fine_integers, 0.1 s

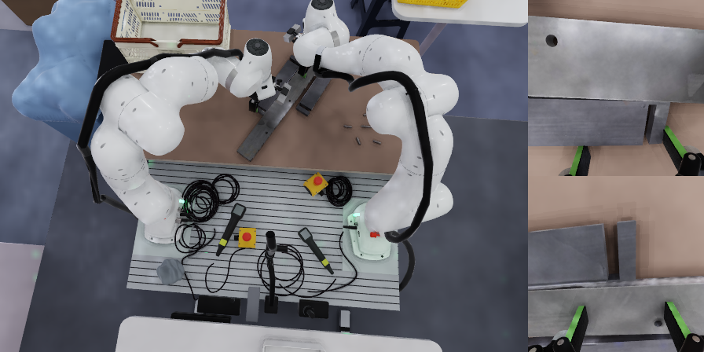R 591 -124 15, -1 -1 -100, 86 -51 0, 88. L 431 73 7, -1 1 -100, -96 27 1, 88. Camera -184 13 1182, 25 1 -97, 7 -100 1
59052,-12352,1465,27299,15489,-133,8760,43089,7282,725,-18916,25063,176,8760

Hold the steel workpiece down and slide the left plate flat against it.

59152,-12429,566,27292,15503,-180,8760,43657,6399,544,-18917,25079,125,8760
